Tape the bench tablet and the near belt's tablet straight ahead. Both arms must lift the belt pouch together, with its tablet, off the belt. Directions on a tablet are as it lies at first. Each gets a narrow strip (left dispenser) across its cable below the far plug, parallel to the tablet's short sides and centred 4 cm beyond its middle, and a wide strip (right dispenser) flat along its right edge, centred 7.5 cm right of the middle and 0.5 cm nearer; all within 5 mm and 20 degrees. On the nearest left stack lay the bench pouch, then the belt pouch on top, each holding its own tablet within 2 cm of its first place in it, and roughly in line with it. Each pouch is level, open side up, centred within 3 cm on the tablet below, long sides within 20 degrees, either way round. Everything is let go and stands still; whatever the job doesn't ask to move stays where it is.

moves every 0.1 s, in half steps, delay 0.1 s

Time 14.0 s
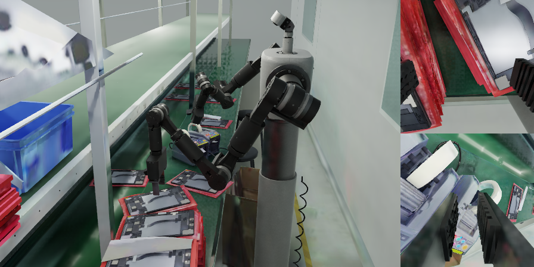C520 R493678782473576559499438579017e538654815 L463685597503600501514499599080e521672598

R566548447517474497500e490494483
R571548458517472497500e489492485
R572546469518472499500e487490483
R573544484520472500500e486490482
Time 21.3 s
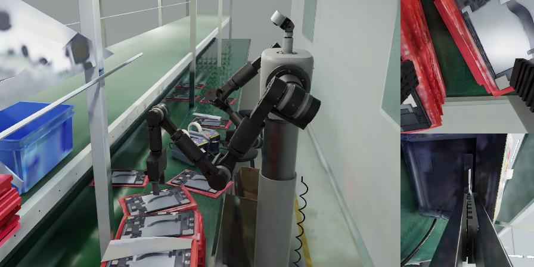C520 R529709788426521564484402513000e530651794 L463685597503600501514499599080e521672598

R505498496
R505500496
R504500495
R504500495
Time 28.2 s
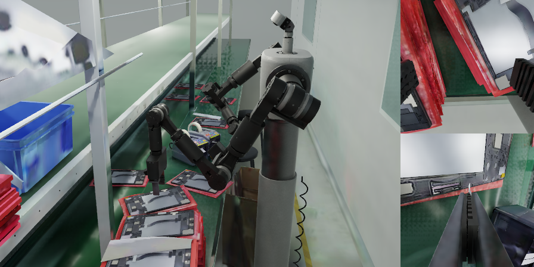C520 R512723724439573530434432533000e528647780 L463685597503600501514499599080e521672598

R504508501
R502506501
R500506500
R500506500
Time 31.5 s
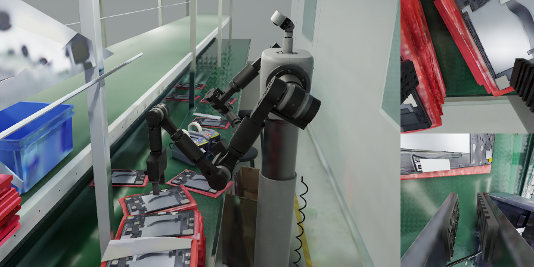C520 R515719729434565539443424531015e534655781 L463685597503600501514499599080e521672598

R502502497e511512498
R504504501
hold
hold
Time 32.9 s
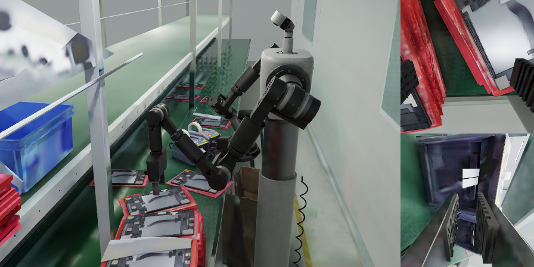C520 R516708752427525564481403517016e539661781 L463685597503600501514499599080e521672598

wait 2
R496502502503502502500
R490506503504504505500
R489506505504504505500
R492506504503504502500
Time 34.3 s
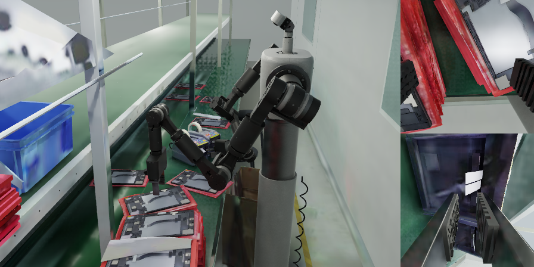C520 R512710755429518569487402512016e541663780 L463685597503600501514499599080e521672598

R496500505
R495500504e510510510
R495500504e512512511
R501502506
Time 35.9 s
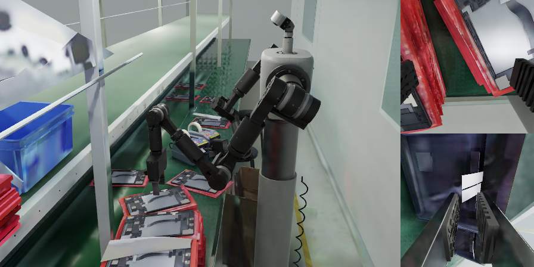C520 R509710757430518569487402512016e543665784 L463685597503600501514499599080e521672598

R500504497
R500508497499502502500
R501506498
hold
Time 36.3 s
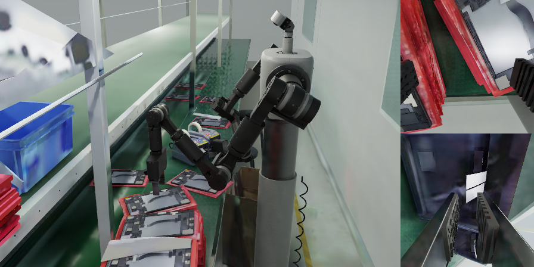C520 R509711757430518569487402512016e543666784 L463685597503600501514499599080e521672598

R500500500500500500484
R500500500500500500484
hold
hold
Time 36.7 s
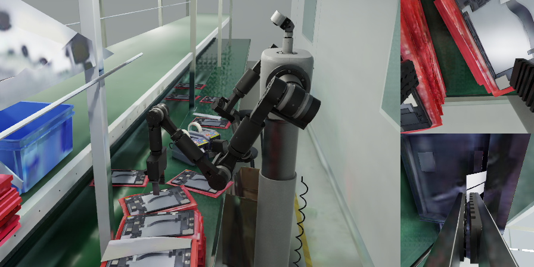C520 R509711757430517569488402513003e544666784 L463685597503600501514499599080e521672598

hold
R502500497
R506502495
R506502495
R506502495
R505502496
R505502496e513510502
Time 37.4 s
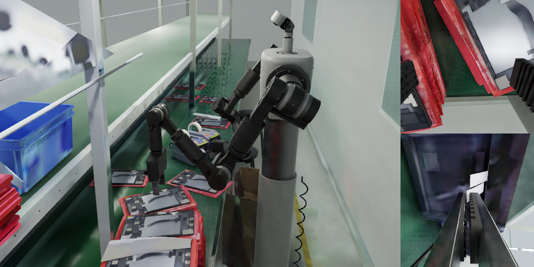C520 R510712756430518569488402513003e545667783 L463685597503600501514499599080e521672598

R505502496e513512502
R507504498
hold
R502502497
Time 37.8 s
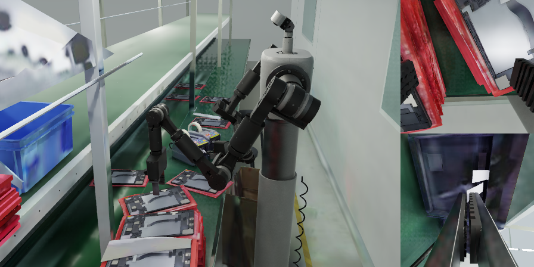C520 R511712755430518569488402513003e546668783 L463685597503600501514499599080e521672598

R502502497
R504502495
R504502498
R504502498
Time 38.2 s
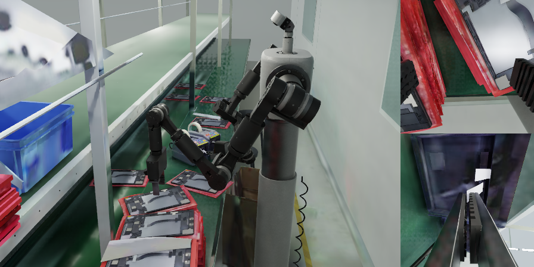C520 R512713755430518569488402513003e547669782 L463685597503600501514499599080e521672598

R502500497e513510502
R504500495e513510502
R506504499
hold
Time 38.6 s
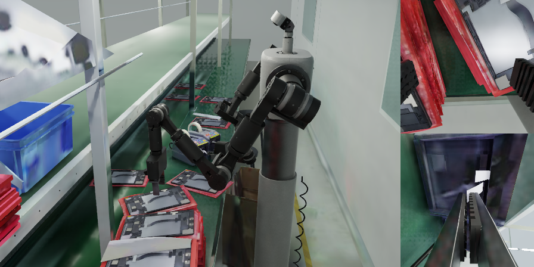C520 R513713754430517569488402513002e548670782 L463685597503600501514499599080e521672598

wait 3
R508488493
R517476487
R497460473500486493498
R477448461502474484498
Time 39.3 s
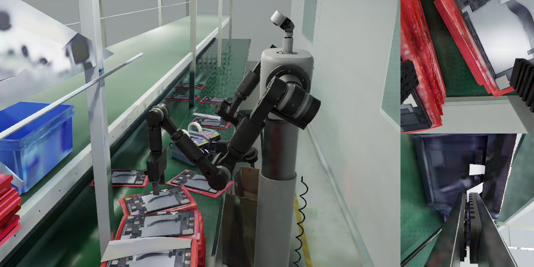C520 R515710752429519568486402512002e547669782 L463685597503600501514499599080e521672598

R469440460502474484498
R468438462501474486498
R467438461501472486498
R467438461502472484498e462456514
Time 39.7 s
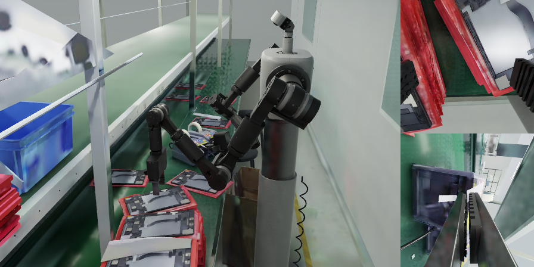C520 R509698743420528553471405506002e538660783 L463685597503600501514499599080e521672598

R469438460502474484498e462456514
R472440464502474484498
R481462479500486493498
R492486497
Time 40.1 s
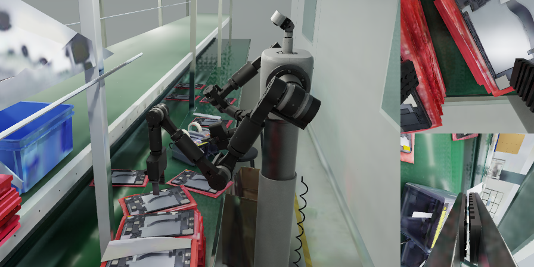C520 R504686735415537538459409498002e530651785 L463685597503600501514499599080e521672598

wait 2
R500502500e500500503
R500506497502498494498e503504502
R500512493504496488498e506508502
R503518490506496485498e510512500
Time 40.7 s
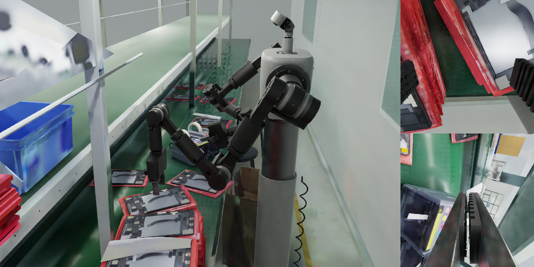C520 R503686734416539537456410496002e530651786 L463685597503600501514499599080e521672598

R505522486507496480498e513518499
R506528482508494476498e517522500
R504532481508492471498e520524500
R505534479509490467498e522526501
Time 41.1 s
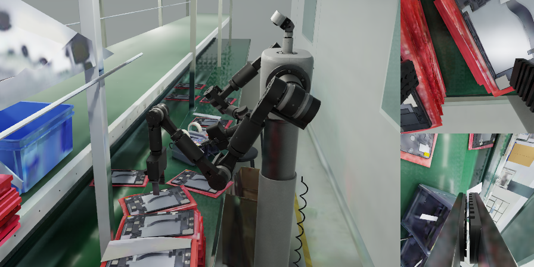C520 R504691731421550535443419488002e533654786 L463685597503600501514499599080e521672598

R508536476509488467498e524528500
R509538474508486466498e527530500
R507540473506482462498e529532501
R506540472504480461498e530532502
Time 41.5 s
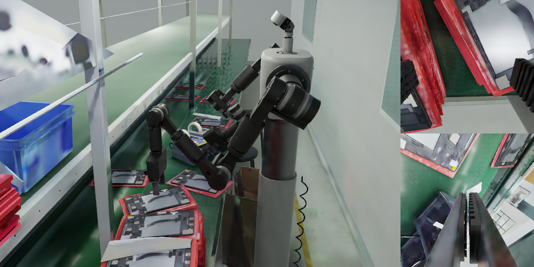C520 R505699725433567531426438474002e538660786 L463685597503600501514499599080e521672598

R506540472503478462498e532532501
R504538471499476464498e534532500
R503536472498476466498e536532502
R500536473494474468498e537532500
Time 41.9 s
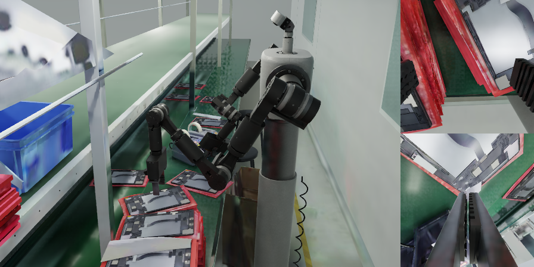C520 R506706718449583520419461457002e544666786 L463685597503600501514499599080e521672598

R496534475491474471498e538530503
R495530479490474473498e536528502
R491526481488472476498e536528502
R488526486487474481498e538526503
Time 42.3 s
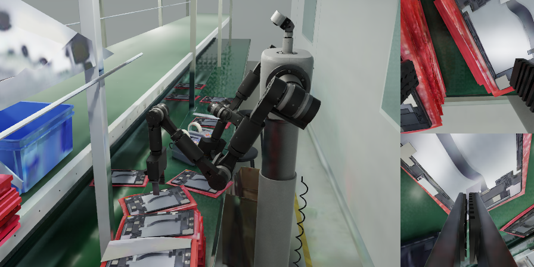C520 R505713712465593505424474440002e552672787 L463685597503600501514499599080e521672598

R485524489485476484498e536526504
R483522493484476488498e535524503
R480520500484478491498e535522503
R479518505485480494498e532520504
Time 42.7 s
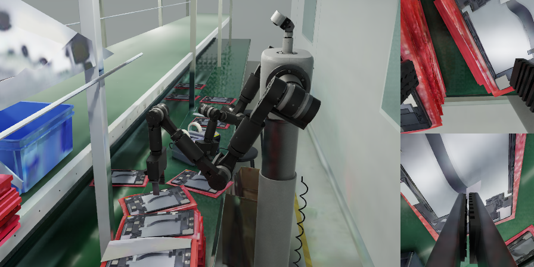C520 R501717709475596488435474428002e559677787 L463685597503600501514499599080e521672598

R477516508485484497498e529518504
R479516509487486498498e528516503
R479514512487486501498e526514502
R479512515489488502498e525514503
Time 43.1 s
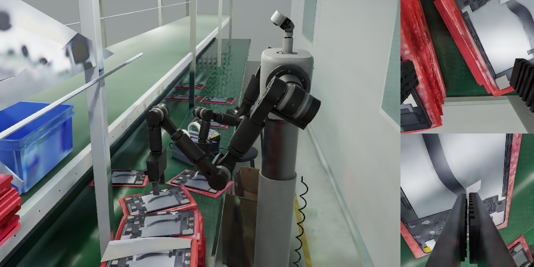C520 R496719710479594474446467423002e565681788 L463685597503600501514499599080e521672598

R481512516492492501498e520510503
R484510515493494502498e518508503
R488508513495494504498e515508503
R491506509496496502498e510506503
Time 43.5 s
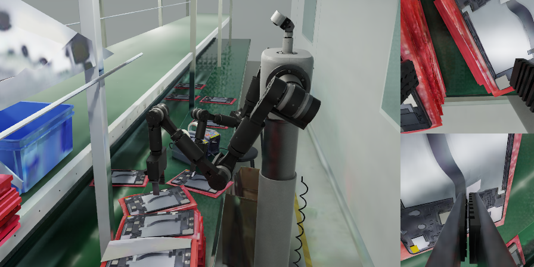C520 R491721712479592466453461421002e569683788 L463685597503600501514499599080e521672598

R496504505e507504500
R498504503e504502501
hold
hold
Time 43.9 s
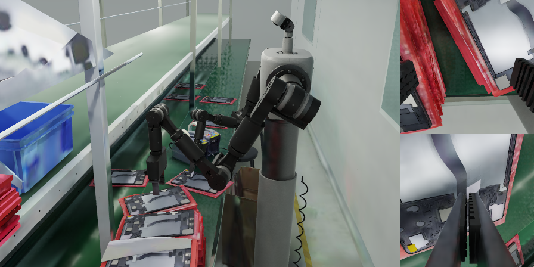C520 R490722713479591465453459421002e570684788 L463685597503600501514499599080e521672598

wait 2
R502504501
R503506500
R503508500
R500508500
R500506500
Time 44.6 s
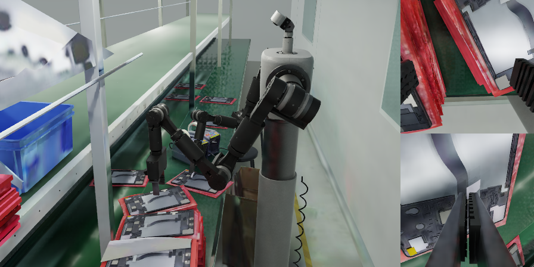C520 R490723713479591465453459422002e571684788 L463685597503600501514499599080e521672598

R502504501
R502506501
R500506500
R501504498
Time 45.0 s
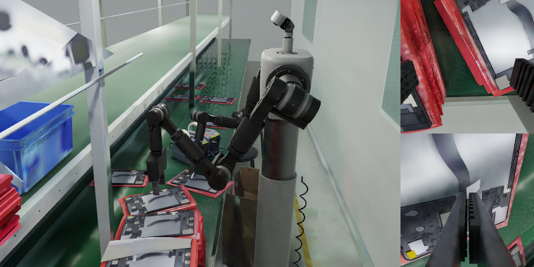C520 R491724713479591465453459422002e571684789 L463685597503600501514499599080e521672598

R503504500
R502506501e502500511
R500506500e499500512
R502506501
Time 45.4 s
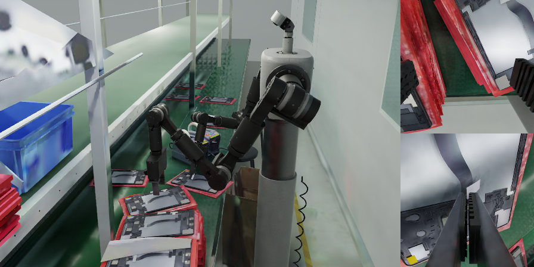C520 R491725713480591465453459421002e571684789 L463685597503600501514499599080e521672598

R502504501
R500504500
hold
hold
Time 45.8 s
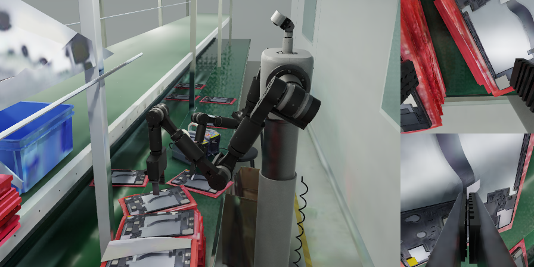C520 R491726714479591465453459421002e571684790 L463685597503600501514499599080e521672598

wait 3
R500502500499500502499
R498504499
R500504500
hold
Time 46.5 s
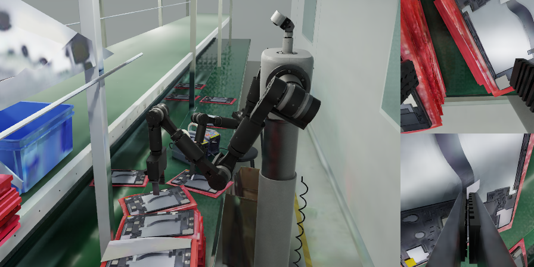C520 R491726713479591465454459422002e571684790 L463685597503600501514499599080e521672598

R500500500499500502514
R500500500499500502508
hold
hold
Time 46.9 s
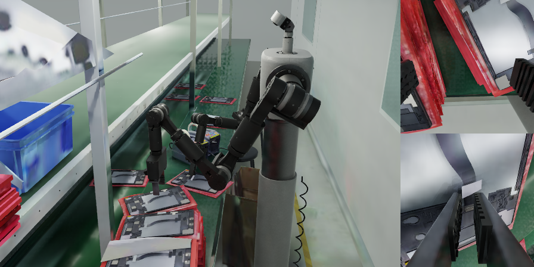C520 R491727714479591464454459422010e572684790 L463685597503600501514499599080e521672598

hold
hold
hold
R506500509
R510498517
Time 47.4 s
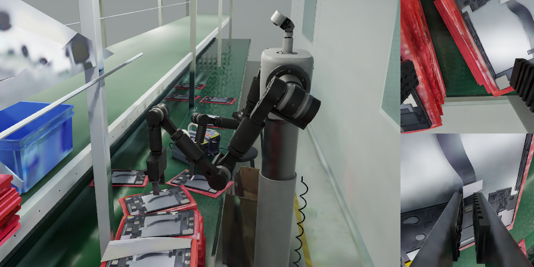C520 R491727714479591464454458422009e572684790 L463685597503600501514499599080e521672598

R510498520
R520476500
R531454478
R520460480506500495540
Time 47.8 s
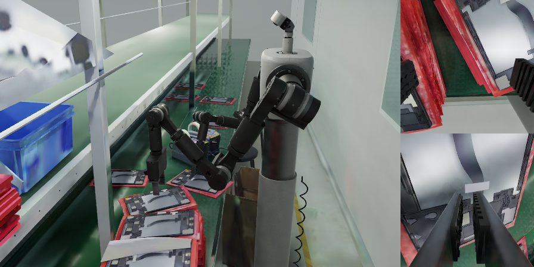C520 R495723716479591465453459422009e573685792 L463685597503600501514499599080e521672598

R508474486513502492540
R499482492507502498534e470488490
R499490492500498500514e486494505
hold
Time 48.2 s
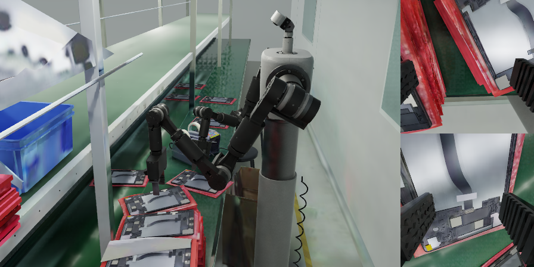C520 R497718712482593469451464420058e569683789 L463685597503600501514499599080e521672598

hold
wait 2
R500498497e494496508
R503494490500498503500e475484531
R508492486501496506500e453468557
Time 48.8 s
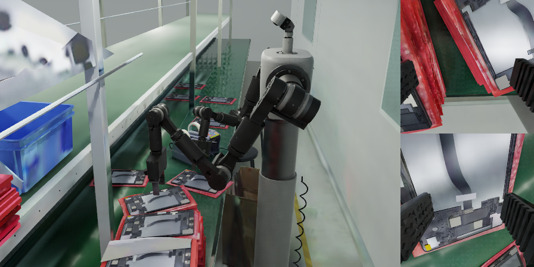C520 R498718712482593469452464420059e567681791 L463685597503600501514499599080e521672598

R518498496502494504500e437450580
R524510518506496499500e429436594
R529522541511500495500e430424595
R528528560512504494500e441424588
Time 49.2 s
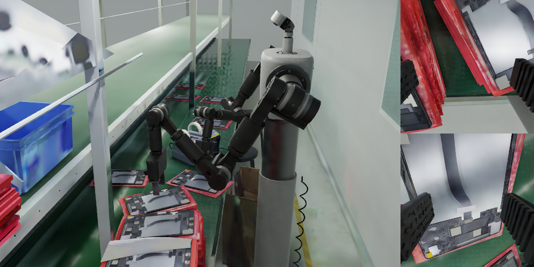C520 R503719711483594470453465419059e555672806 L463685597503600501514499599080e521672598

R521526563512504494500e455434571
R510518547508504496500e473456544
R501506523e490480520
R499502509
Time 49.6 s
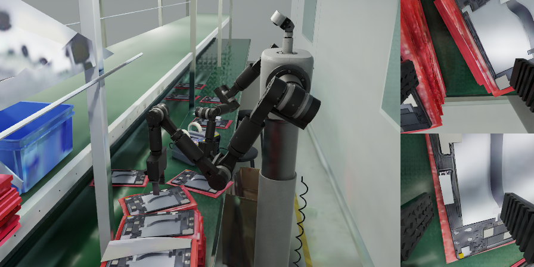C520 R507723720486596476450472418059e547661818 L463685597503600501514499599080e521672598

hold
hold
hold
L500500500500500500480
L500500500500500500480
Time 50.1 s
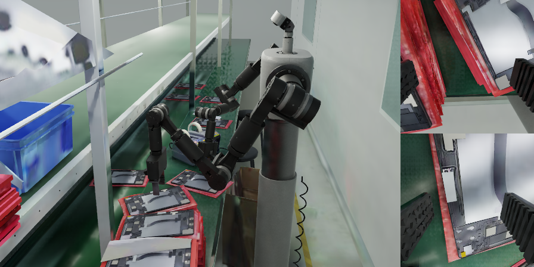C520 R507723721486596476450472418059e547660819 L463685597503600501514499599074e521672598

L500500500500500500493
hold
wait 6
L495502511499502502500e500500500
L482510541501506506500e502502501
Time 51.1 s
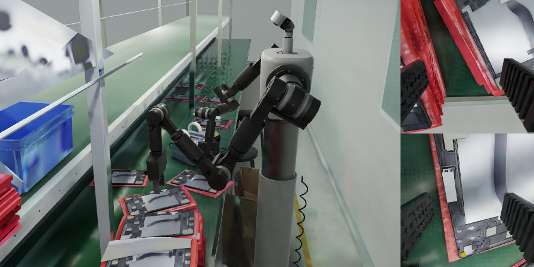C520 R507723721486596476450472418059e547660819 L462684597503600501515499599062e522672598

L470522585503512510500e504504501
L472536626506518509500e506506502
L487548664507522508500e506508505
L512560690511524505500e508510506
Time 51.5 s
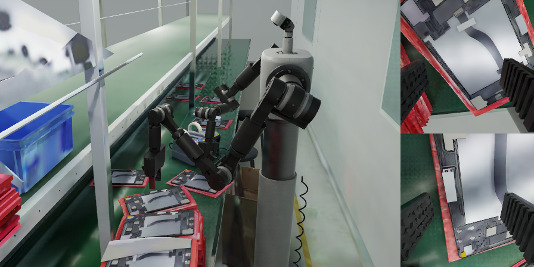C520 R507723721486596476450472418059e547660819 L456690619496600505524497597062e522673598

L549570704516526499500e512512507
L587578703516522492500e513512509
L615578688515518489500e513512509
L631574660513516485500e514510508
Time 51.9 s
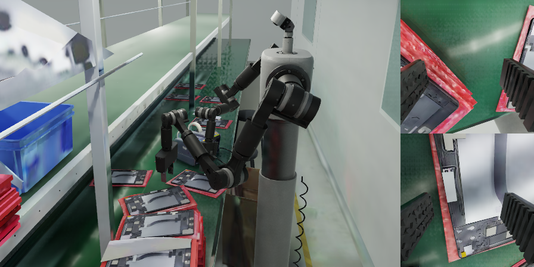C520 R507723721486596476450472418059e547660819 L468704663499598518538484591062e524675600

L628566623510514483500e513508509
L605550584506508485500e511506508
L569530545503504490500e506504505
L527512514e503502502
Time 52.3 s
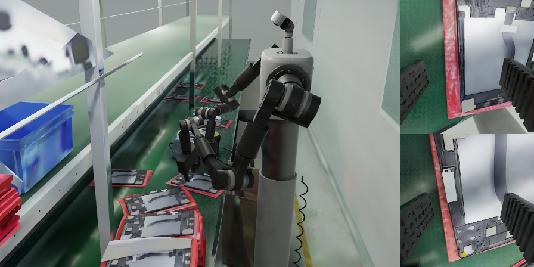C520 R507723721486596476450472418059e547660819 L492716688511596525543472586062e526676601

L504502501
hold
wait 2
R500504500 L499508502500502500500
R500508500 L497518500
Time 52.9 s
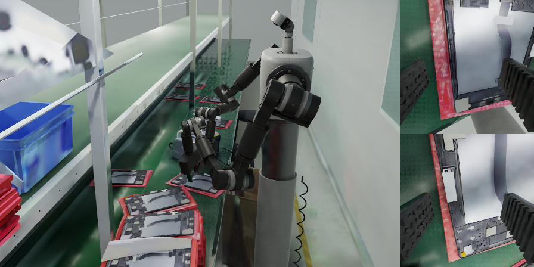C520 R507724721486596476450472418060e547660819 L494717689513596525543472586062e527677602

R500510500 L498520499499502502500
R501510498 L500518497
R501508498 L500516497500504500500
R500506500 L500514497
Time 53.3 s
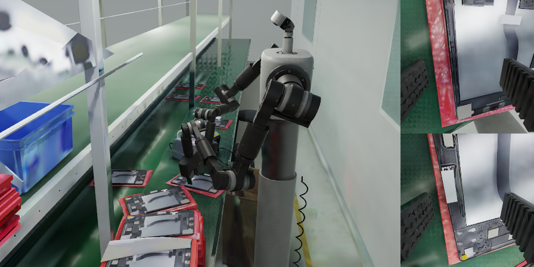C520 R507725721486596476449472418060e547661819 L494721689512596525545472585062e527677601

R500506500 L498512499
R500506500 L498512499
R501506498 L498510499
R503506500 L500510500500502500500e510504507
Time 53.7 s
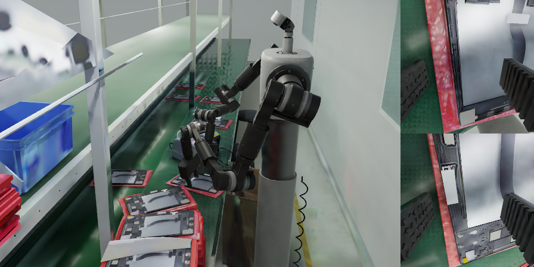C520 R507726721486596476449472418060e547661819 L494723689513596525545472585062e528677601

R502504501e493492502 L500510500e510504507
R500504500e493492502 L502508501
L500506500
R500502500 L500506500
